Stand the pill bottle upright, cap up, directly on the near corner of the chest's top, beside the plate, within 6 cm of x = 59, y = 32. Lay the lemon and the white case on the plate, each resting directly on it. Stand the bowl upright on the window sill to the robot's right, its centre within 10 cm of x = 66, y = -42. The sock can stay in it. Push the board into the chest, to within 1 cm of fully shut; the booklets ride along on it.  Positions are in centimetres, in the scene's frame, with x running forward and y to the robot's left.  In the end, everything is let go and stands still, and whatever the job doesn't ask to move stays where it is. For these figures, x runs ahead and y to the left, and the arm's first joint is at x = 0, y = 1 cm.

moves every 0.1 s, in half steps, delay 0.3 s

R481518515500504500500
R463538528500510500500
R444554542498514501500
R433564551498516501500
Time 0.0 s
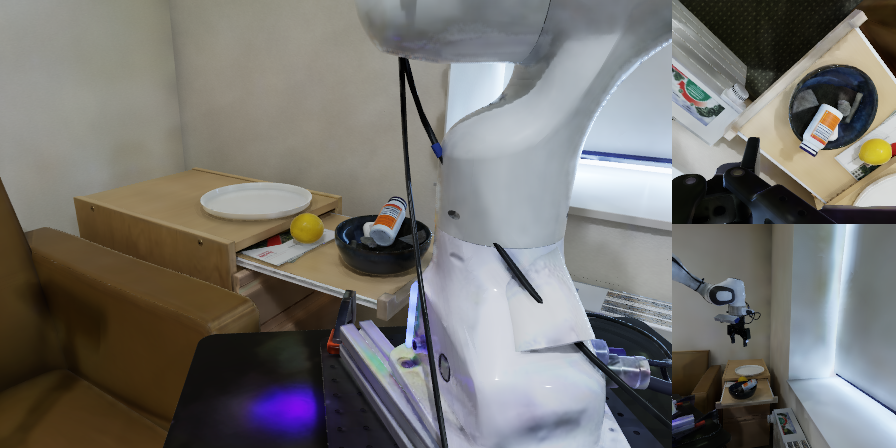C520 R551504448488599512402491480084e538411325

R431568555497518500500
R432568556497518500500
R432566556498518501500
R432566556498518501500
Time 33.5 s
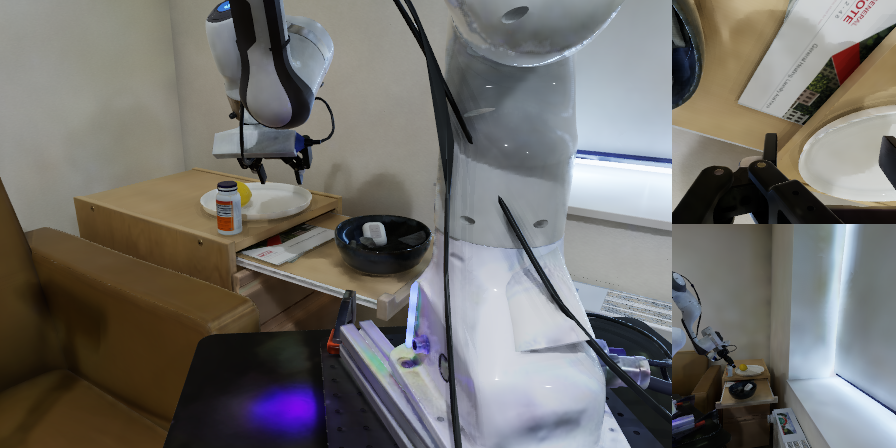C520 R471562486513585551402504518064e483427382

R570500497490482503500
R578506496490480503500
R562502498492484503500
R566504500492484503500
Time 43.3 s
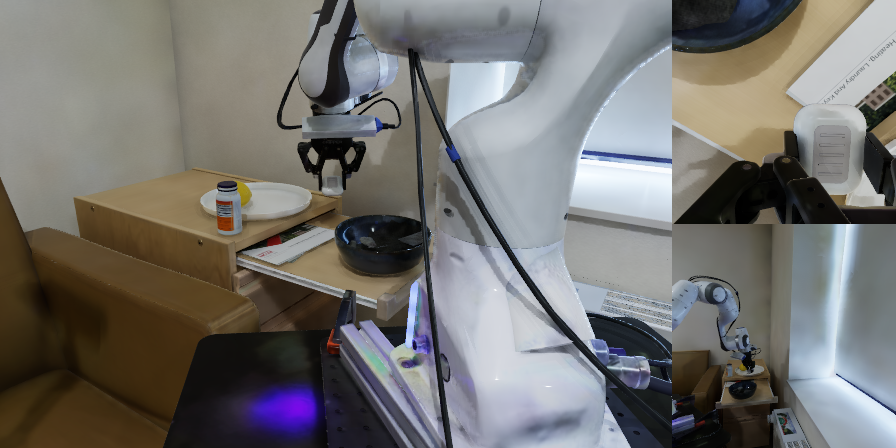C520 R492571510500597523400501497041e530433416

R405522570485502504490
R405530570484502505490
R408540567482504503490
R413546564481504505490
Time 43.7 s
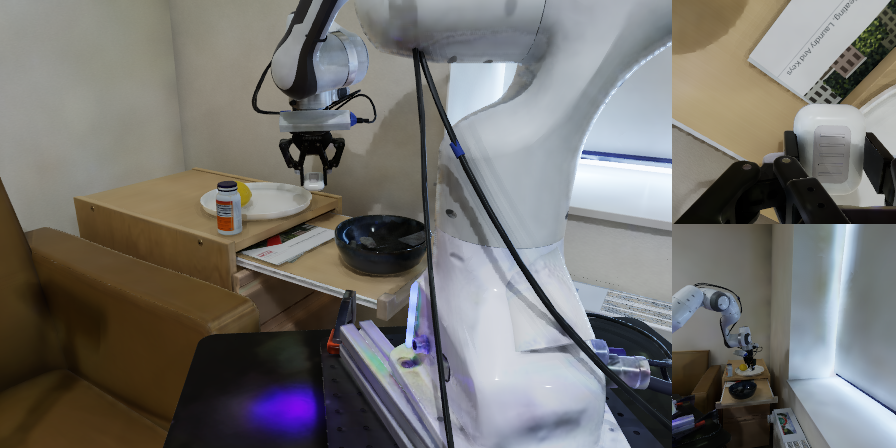C520 R482571520501598518400501500041e525442422

R428544547484502505490
R439552536486500505490
R453554523489500506490
R460554517489500506490
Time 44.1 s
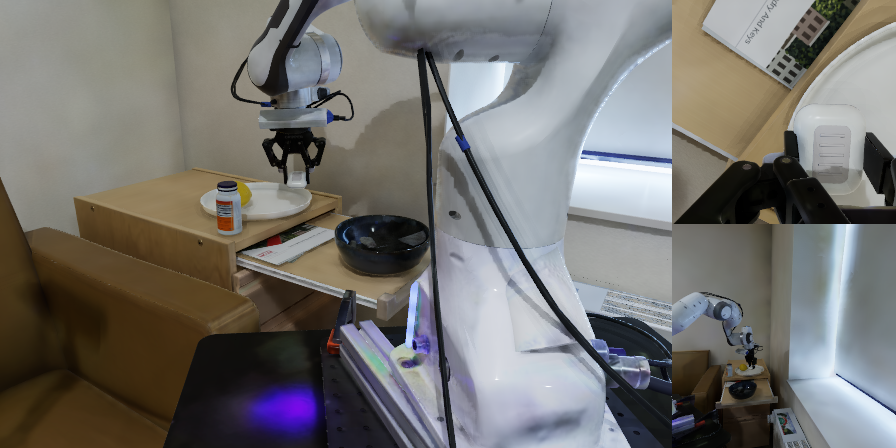C520 R473573529503599513400502503041e520452428

R464548512489498506490
R466540508489498506490
R466534505491498504490
R467530503491498504490
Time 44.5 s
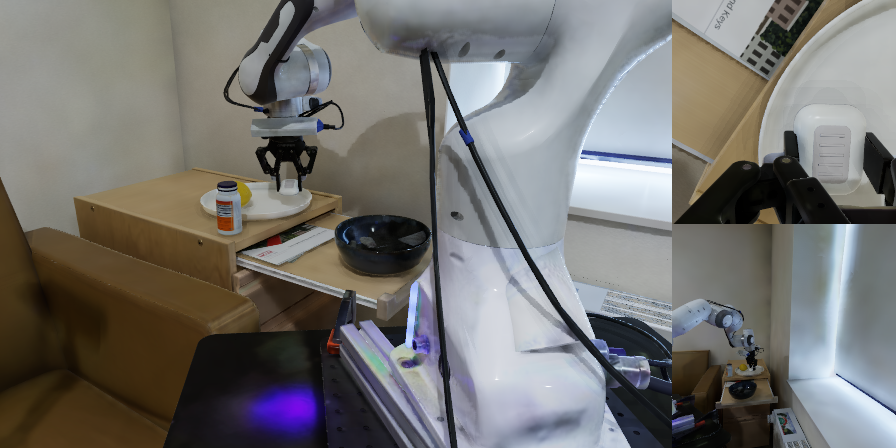C520 R469579533502599511400502504041e517462431

R467528500491498504490
R469528499491498504490
R472528499491498504490
R473522498492498503490
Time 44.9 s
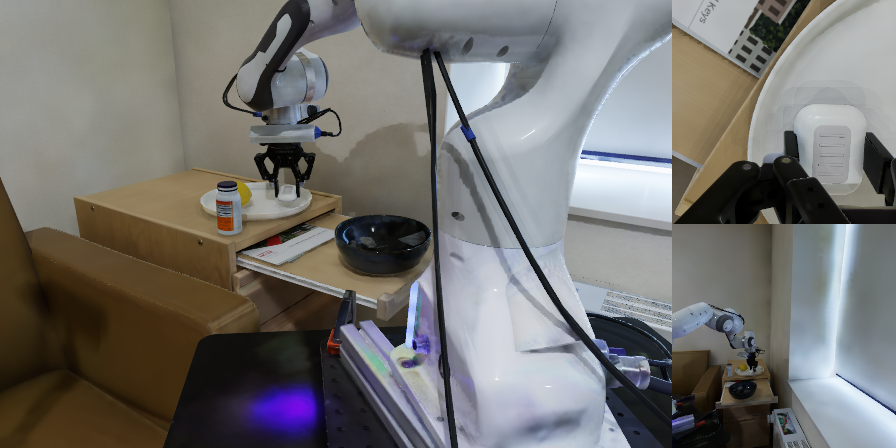C520 R467583535502600510400502505041e515468432

R476518495492496503490
R477514493492496503490
R478512491492496503490
R480510490492496503490
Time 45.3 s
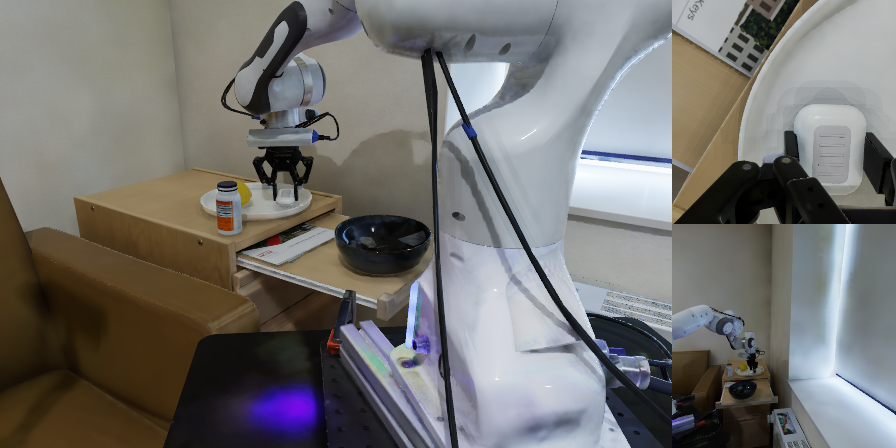C520 R466585536502600509400501506041e514471433

R480510490492496503490
R483510490494498502490
R489508496
R496504498
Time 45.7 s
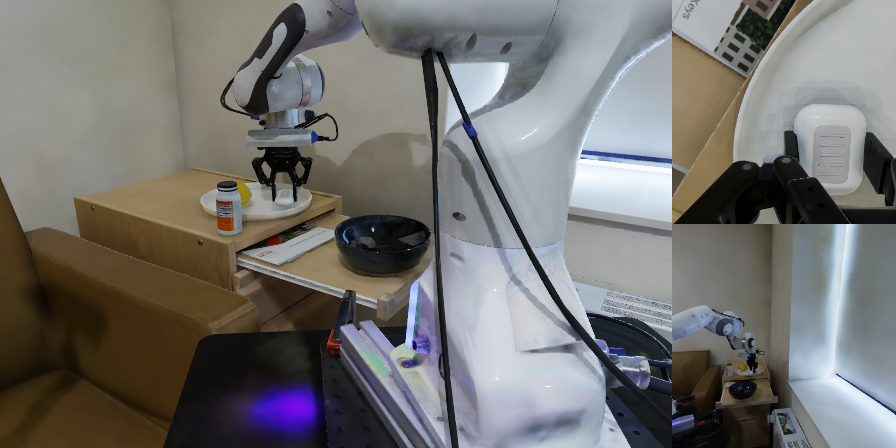C520 R466586536502600508400501505041e513472433

hold
hold
hold
hold
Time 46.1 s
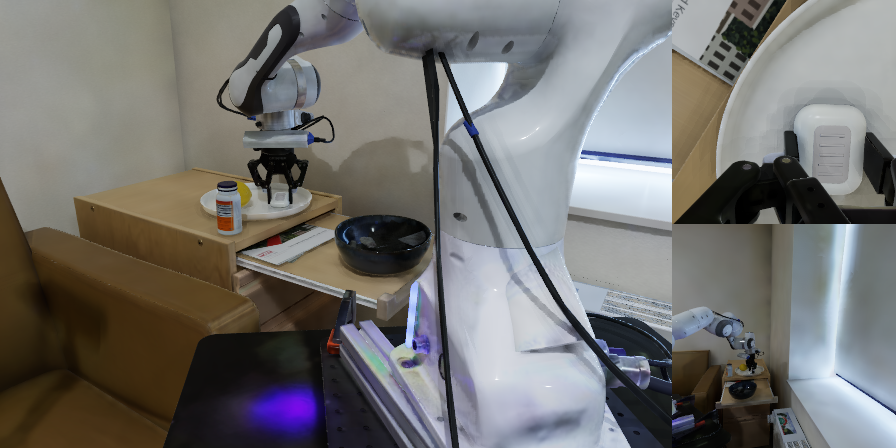C520 R463587535501600506400500504041e512474433

R502500499500500500520
R502500499500500500520
R502500499500500500520
R502500499500500500514
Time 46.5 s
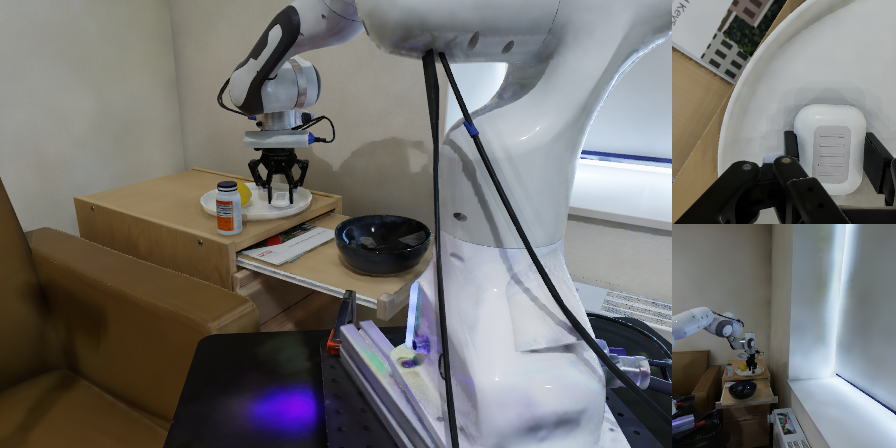C520 R463587535501600506400500504041e512475433

R499500498500500500505
hold
hold
hold
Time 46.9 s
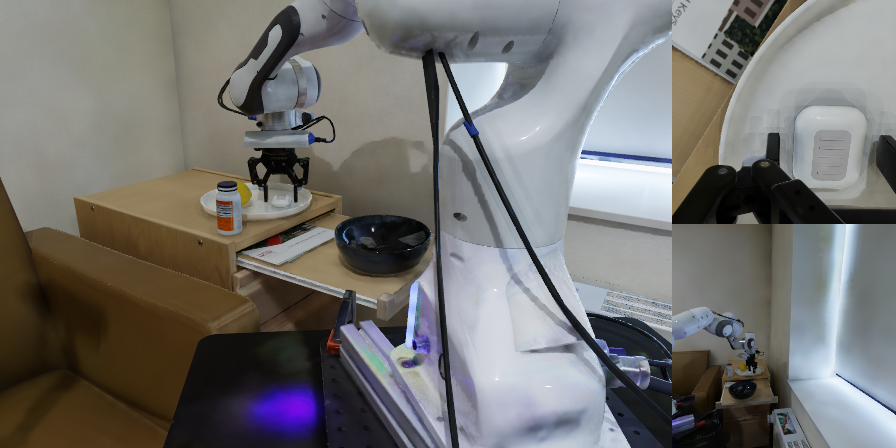C520 R463587535501600506400500504061e512474433

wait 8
R506458488500498500500
R509418476500496500500
R520410450501490494500
R533412425498484491500
R541430409499482488500
R550456397499480488500
R555474393502480489500
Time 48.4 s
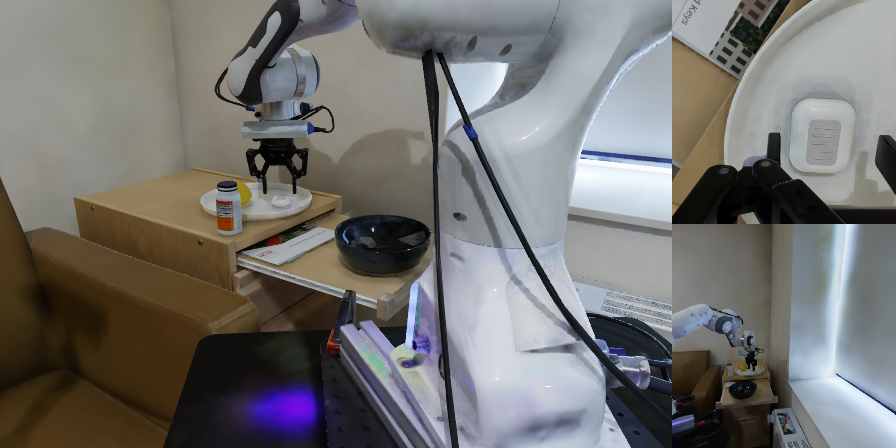C520 R463580533502600506400502502060e513468432

R556484392502480489500
R558486391502480489476
R558482391503480490476
R556480395503480490478
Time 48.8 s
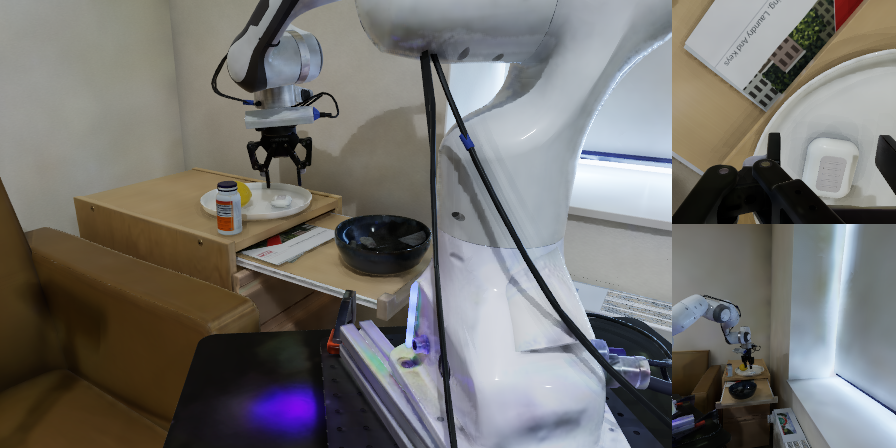C520 R468574522507600505400507494060e516453427

R556478395504482489487
R554478396504482489500
R552478400506482491500
R552478400506484491500
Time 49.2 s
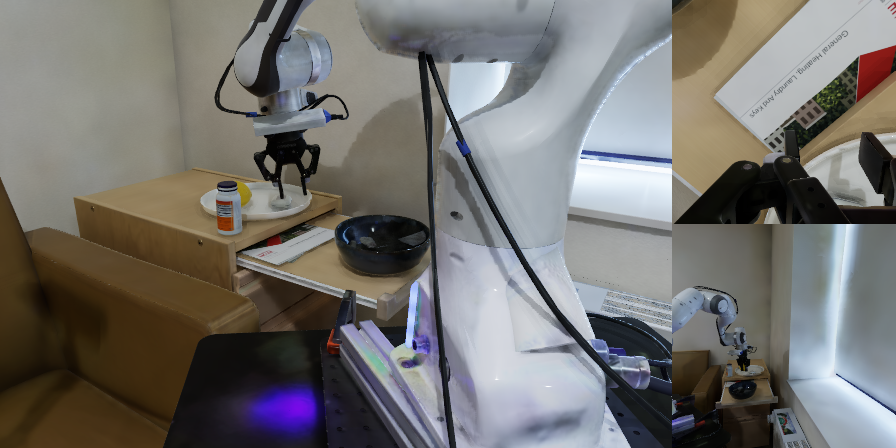C520 R474575508511599505402511485038e518443422

R552480400506484491500
R551480401504486492500
R549484403506486491500
R547486404507486492500
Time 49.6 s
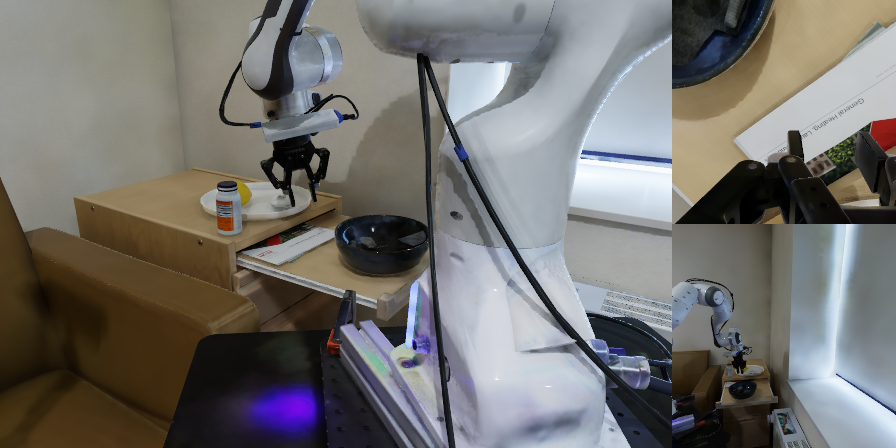C520 R480574494515599505404516477036e519434416

R545486411507486492500
R534486432506488495500
R526486442506490495500
R522488453506490495500
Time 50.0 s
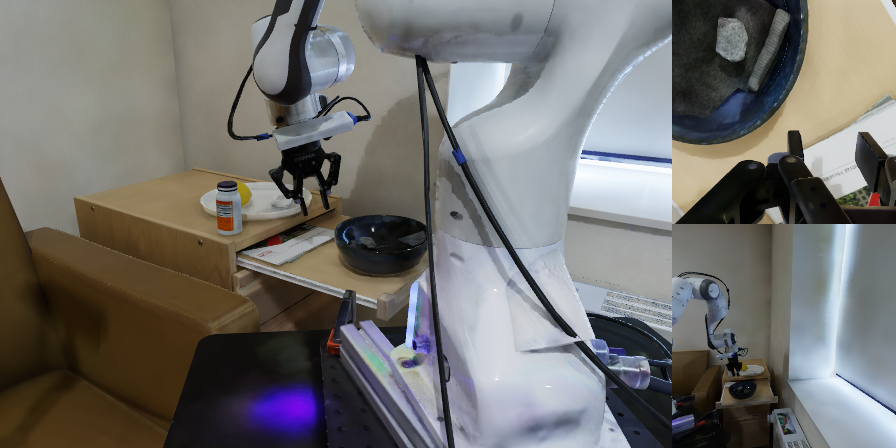C520 R487575481520598506407521469036e520427409

R519492458506490495500
R514492462506490495500
R510492470508492497500
R506490475506494498500
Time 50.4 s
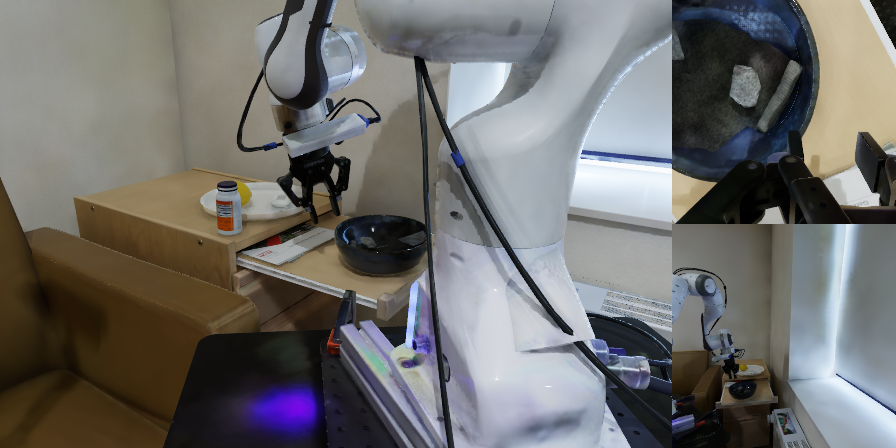C520 R492575472522597507410523464036e521423405

R506490478506494498500
R505490481506494498500
R504492482506494498500
R502492483507494500500
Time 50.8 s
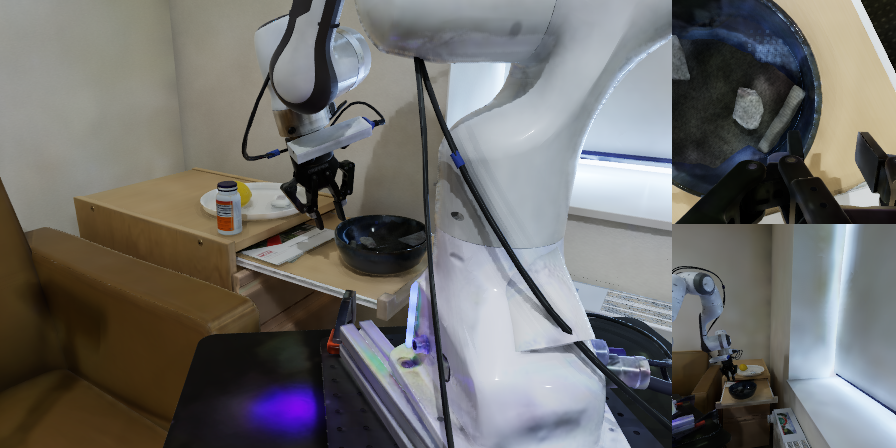C520 R494575467524597508412525461036e520422403

R500490487507496500500
R500488493506498501500
R498488497506498501500
R494488499506498501500
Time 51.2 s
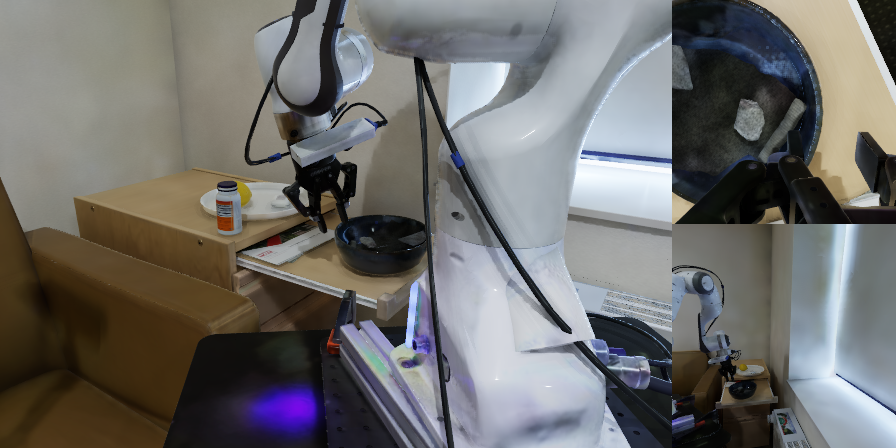C520 R495576465525596509413527459036e520421402

R494488499506498501500
R494490499506498501500
R496490498
R499492498
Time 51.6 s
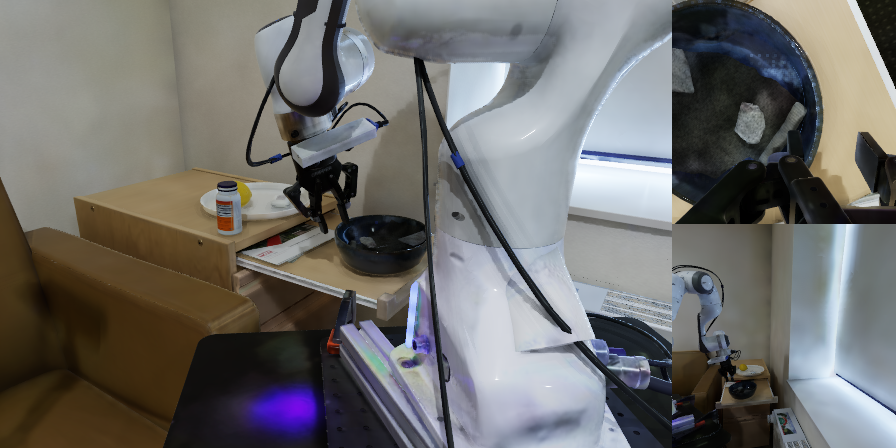C520 R496576464526596509413527459036e520421402

R499496498
hold
hold
hold
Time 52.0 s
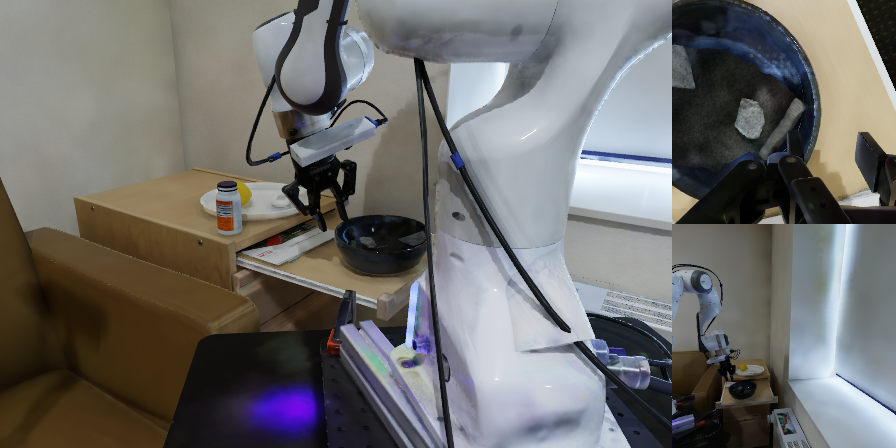C520 R495575464525596511413528458036e520420400

hold
R506526505
R510544507
R513560508
R506556505
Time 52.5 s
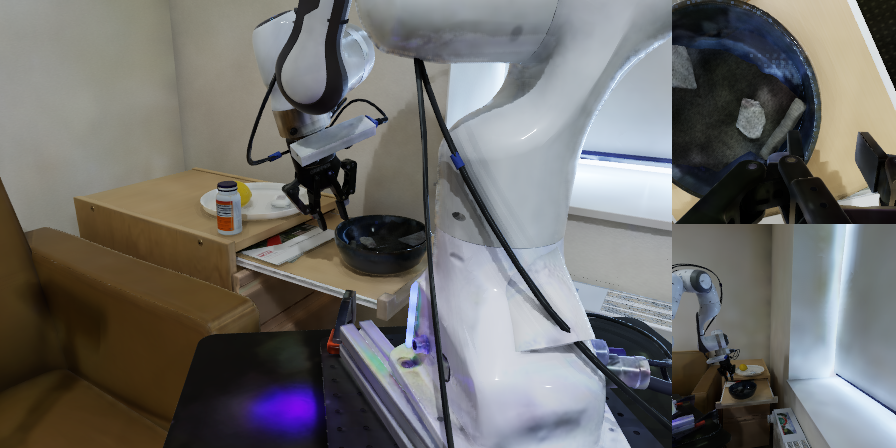C520 R495574464525596512413528459036e520420400

R503554508
R500548513
R499544516
R498542517
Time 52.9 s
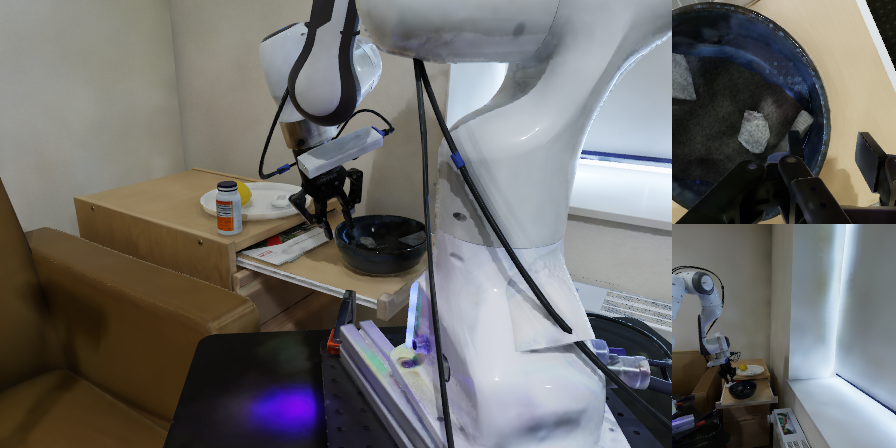C520 R498579464526596512413528459036e520422403

R498540517
R498538517
R498538517
R498538514
